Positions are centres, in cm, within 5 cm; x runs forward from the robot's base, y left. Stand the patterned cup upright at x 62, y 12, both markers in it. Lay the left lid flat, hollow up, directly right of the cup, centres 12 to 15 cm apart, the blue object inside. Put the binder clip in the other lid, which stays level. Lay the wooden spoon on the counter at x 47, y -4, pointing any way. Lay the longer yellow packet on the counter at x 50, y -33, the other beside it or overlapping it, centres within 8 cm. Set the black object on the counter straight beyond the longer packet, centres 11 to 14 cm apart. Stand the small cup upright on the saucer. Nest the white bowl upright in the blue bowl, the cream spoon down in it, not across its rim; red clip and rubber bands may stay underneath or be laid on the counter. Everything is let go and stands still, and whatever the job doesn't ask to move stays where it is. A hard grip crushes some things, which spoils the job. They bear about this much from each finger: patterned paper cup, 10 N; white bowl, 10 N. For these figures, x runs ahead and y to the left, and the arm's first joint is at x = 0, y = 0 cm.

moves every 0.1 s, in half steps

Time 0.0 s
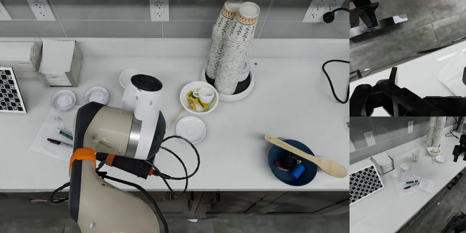C562 R464714317476593472407486532087e482619220

R514504518501506498460
R527508537501510496460
R543512556503516492460
R554516572503520492460
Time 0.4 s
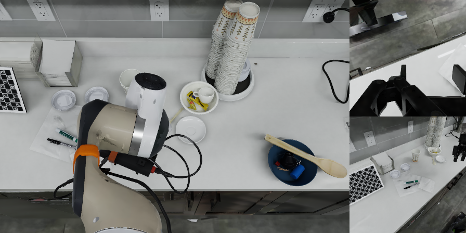C562 R467715320476593474408486536059e483619222

R559518578503522490460
R561518579503522490468
R561516579501522488478
R560516581501522488488
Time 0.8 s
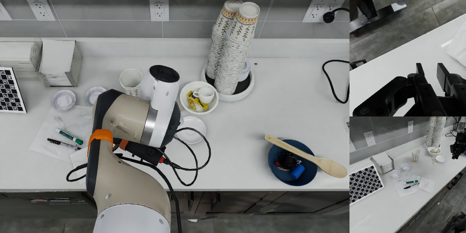C562 R475717330476595478411488545023e483620230

R560514581502524487500
R560516581502524487500
R560516581504522488500
R561516579503522490500
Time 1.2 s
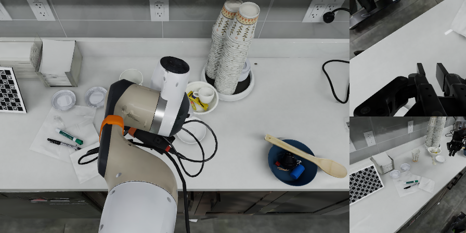C562 R483720341479596482416491554021e484621238

R561514579503522490500
R561514579501522488500
R561516579502522487500
R560516581502524487500
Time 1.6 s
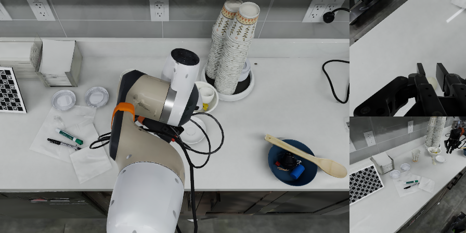C562 R490722351481597486422494562021e486623246

R560516581504524488500
R561516582503522490500
R563516581503522490500
R564516582501522488500
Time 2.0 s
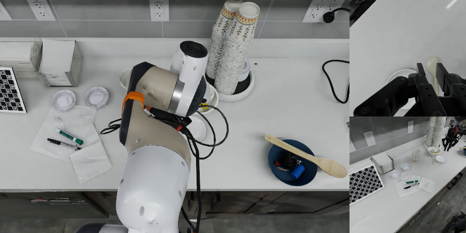C562 R498724361483598489429495570021e487626254

R563516581502522487500
R561516582502522487500
R561516582504524488500
R561516582503524490500
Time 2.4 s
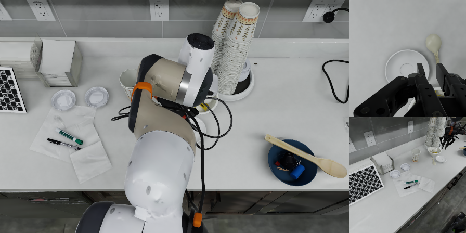C562 R506727371487599492436497577021e489630262

R564516582503524490500
R564518582502522487500
R564518582502522487500
R563518583502522487500
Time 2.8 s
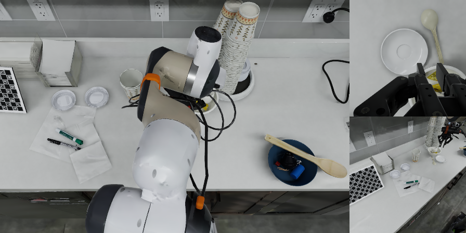C562 R514729381490599495445499583021e490636271

R563516583504522488500
R563516583504522488500
R563516581503522490500
R559514575503522490500
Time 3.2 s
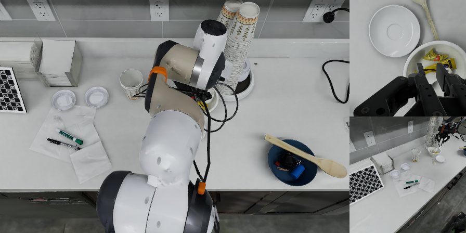C562 R521732392494600498454499589021e492643279

R548512560500518490500
R541508550499514492500
R535506540498512493500
R531502532496512495500
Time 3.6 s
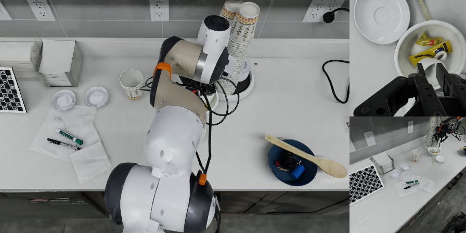C562 R526734399497600500460498591022e494650284

R528500526496510495500
R525500521496508495500
R521500518496508495500
R519500514496508495500
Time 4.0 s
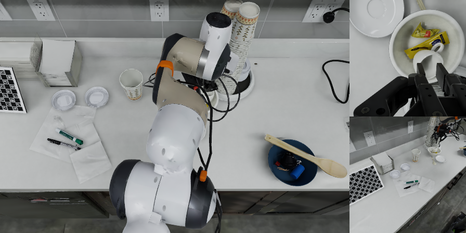C562 R529734403498600501463498593022e495654287

R519500514495508496500
R519500511495506496500
R517500507497506498500
R513498502497504498500
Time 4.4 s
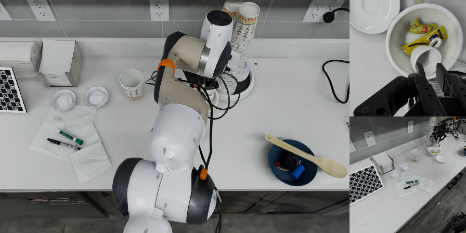C562 R530735405499600501464498593022e496657289

R510498497
R506496495
R506496495
R506496495
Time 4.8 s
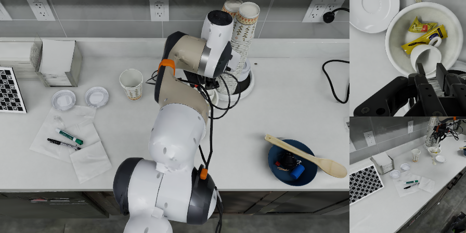C562 R531735405499600501465499594022e496657290

R506496495
R504498498
hold
hold
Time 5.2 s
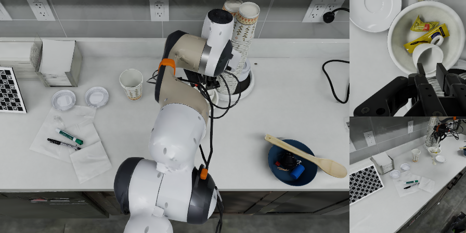C562 R531734405500600500466500594022e496658290

hold
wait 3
R512514487
R526530475498500499500
R530554480
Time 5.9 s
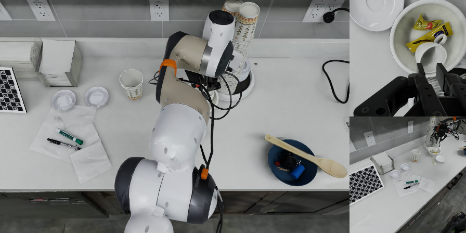C562 R533736403500600498467502594022e496658290

R527568490498498499500
R519558501
R510556510
R507550515504494498500
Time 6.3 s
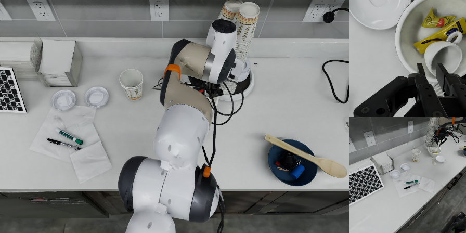C562 R536745402500600496468504595022e498661291

R505544516504494498500
R505532516504494498500
R504526515504494498500
R504522515506496499500
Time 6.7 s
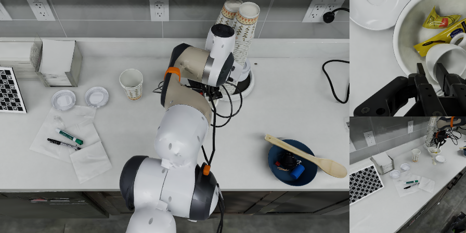C562 R536750402500600494468505594022e498663293

R505520514506496499500
R505522514506496499500
R503524512506496499500
R503522512506496499500
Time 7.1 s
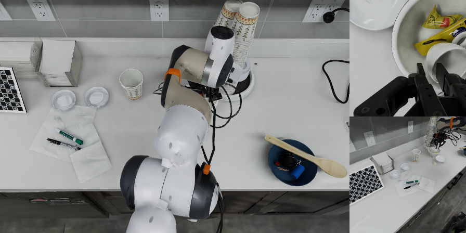C562 R536752402500600494468506594022e498664293

R503520512506496499500
R503516510507496500500
R502510511507496500500
R503508510507496500500
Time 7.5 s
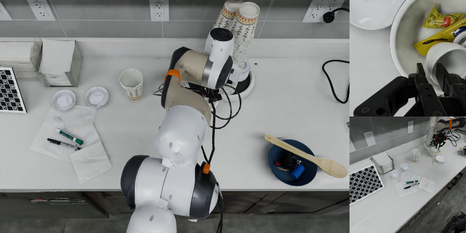C562 R537754402501600494468505594022e498665294

R501506508506496499500
R501504508506496499500
R501504508506496499500
R501504508506496499500
R499506504504496501500
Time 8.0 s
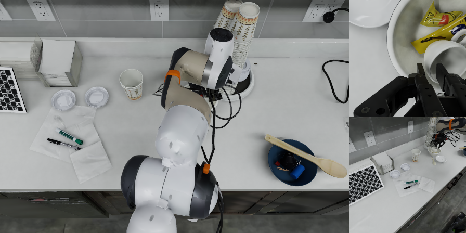C562 R537754404501600496467504594022e498665294

R497504500
R497502498
R495500496
R495496496
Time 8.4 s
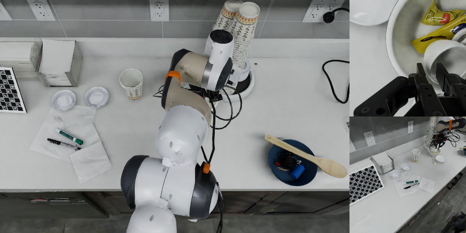C562 R537756404502600497466504594022e498665294

R494494498
R494494498
R494494498
R495496496
R497498498
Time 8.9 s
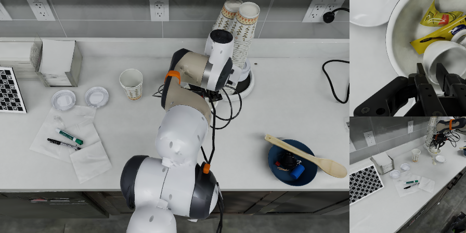C562 R537755404501600497466503594022e498665294

hold
hold
hold
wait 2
R500500500500500500478
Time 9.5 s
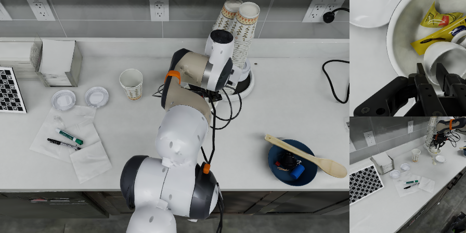C562 R537755403501600497466503594020e498665293

R500500500500500500478
R500500500500500500480
R500500500500500500490
R502498501500500500492
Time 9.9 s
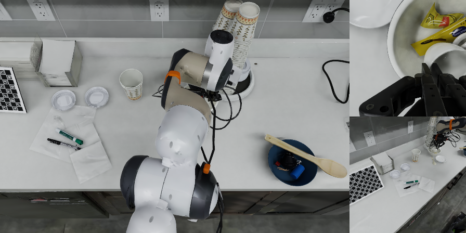C562 R537755403501600497466503594008e498664293

R502498501500500500492
R502498501500500500492
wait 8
R500470500
R500442500
R498418496500492500492
R495402489502484501492
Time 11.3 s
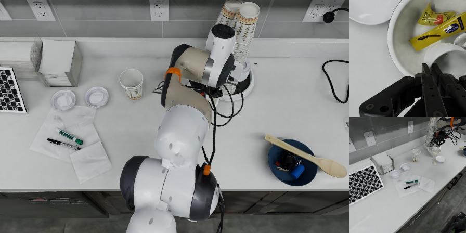C562 R537748404501600499464501593008e498662292

R493420480503470502492
R491442471505460504492
R487470461505452504492
R484488454506448502492
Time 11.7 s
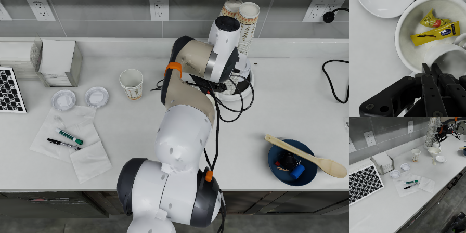C562 R536737403499600502446498584007e498656288

R483500455509446502492
R483504455512446501492
R483504455512446501492
R483504453513446502492
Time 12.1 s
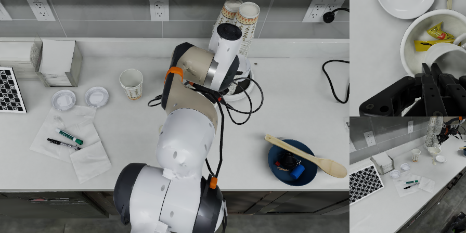C562 R534737398496600506425493566007e498649282

R483502453512446504492
R483502453512446504492
R483502455513448502492
R484502458513448502492
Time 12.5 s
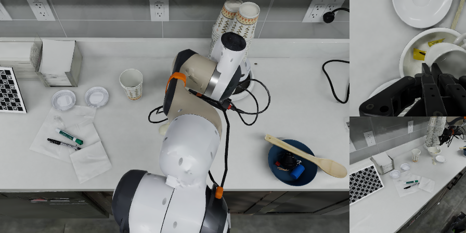C562 R532737393492599510410488542007e499643277

R477504443513450502492
R470506429513454502492
R470522423513454502492
R469534420513454502492
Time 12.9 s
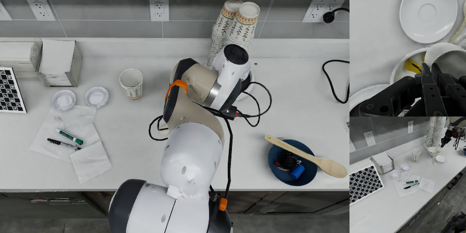C562 R528738386486598512403484517007e499638270

R473552425514454501492
R477560436513456499492
R485550452510468500492
R490544466508478499492
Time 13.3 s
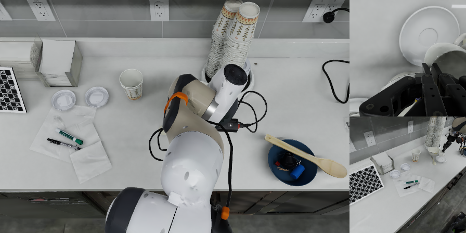C562 R524746377482597513402482496007e499635266

R495538479507488498492
R498534486507492498492
R498528489504496498492
R502524494
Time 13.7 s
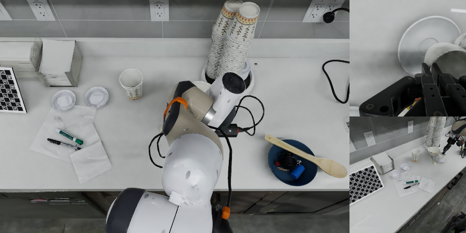C562 R523751375481597513402482490007e499634266

R504522498
R506522502
R505522504
R506524505
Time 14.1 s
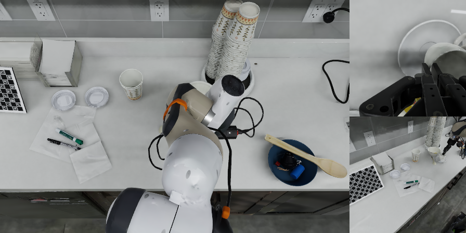C562 R523753374481597513402482490007e499635266

R507524508
R507524508
R507520508
R507516508
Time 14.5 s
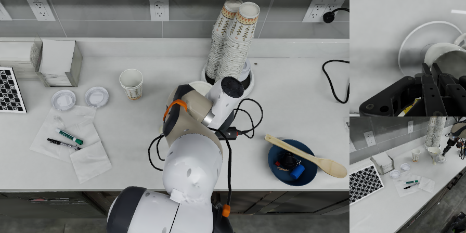C562 R523754374481597513402482490007e499635267

R507514508
R507512508
R505510506504500498514
R503508502503500500510
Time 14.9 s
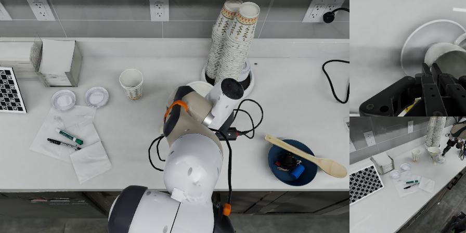C562 R524756375482597515402483490012e500635267

R502504501503500500510
hold
hold
hold
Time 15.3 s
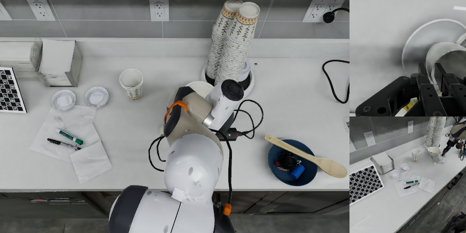C562 R524756375482597515402483490017e500635267

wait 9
R500474500
R499448502
R503436512497492498500
R505434521495482496500
R508450533492468491520
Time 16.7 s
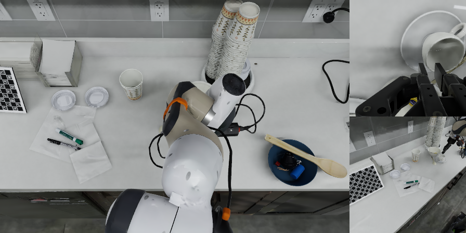C562 R524749377482597516402485486018e499634266

R514472542489458487520
R517490552489452485518
R519506561487450483508
R522514568487450483500
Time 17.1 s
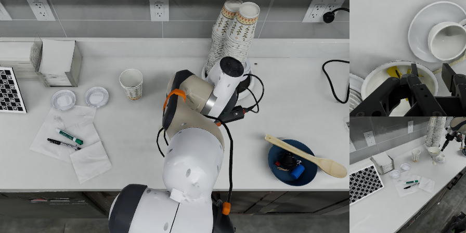C562 R525744383486598511407491464037e500637269

R525516571487448483500
R527514572489448482500
R526512569489452482500
R523510554491464486500
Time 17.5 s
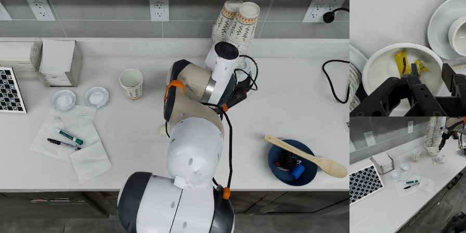C562 R528745392491599507418496443037e502644277

R520508547489470487500
R520508540489472487500
R521506535489474487500
R519506531491478488500
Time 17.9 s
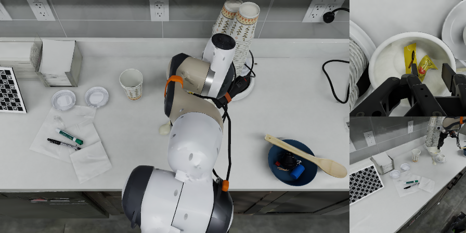C562 R529746397494600504427499432037e502649282

R517506525492484491500
R516506522492486491500
R515506521490484490500
R515506521491484488500
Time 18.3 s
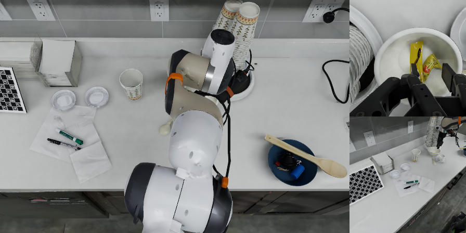C562 R530746400496600503432500426037e503653284

R513506519493486490500
R511506513492492491500
R510506507493496492500
R510506503492498494500
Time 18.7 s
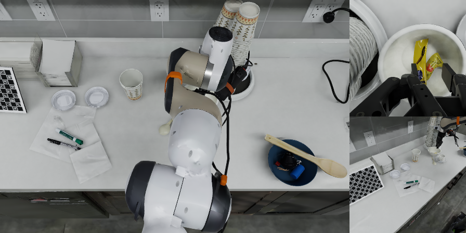C562 R530746402497600503435501424037e503655286

R510506500492498494500
R510504500492498494500
R510504500492498494500
R507504500495500494500
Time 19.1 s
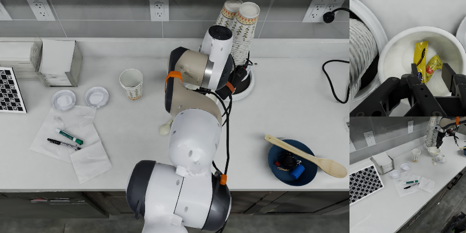C562 R531746402498600501436500423037e503656287

R506504502
R504502501
hold
hold
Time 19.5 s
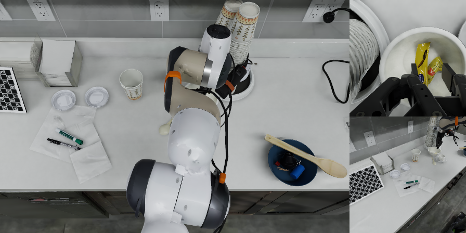C562 R531747402500600500437500422037e503657288

hold
hold
hold
hold
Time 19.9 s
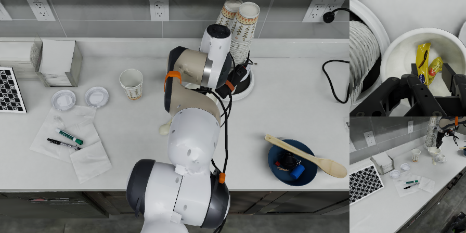C562 R532747402500600500436500423037e503657288

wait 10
R498520499500498500500
R497542500500496500500
R498562503
R499572512503494500500
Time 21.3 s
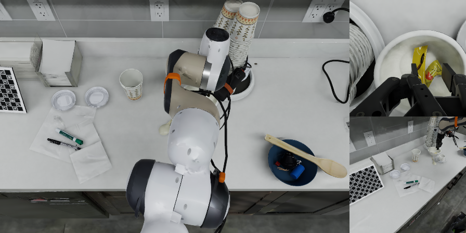C562 R531751400500600498436498423037e503658288

R501564516503494500500
R503560520504494501500
R505550521506494499500
R506544519506494499500
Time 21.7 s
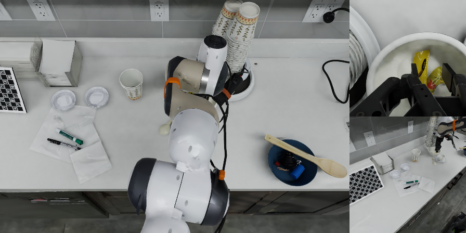C562 R530759400500600497437498423037e503660290

R506540519506494499500
R506534519506494499500
R506530519506496499500
R506528519506496499500
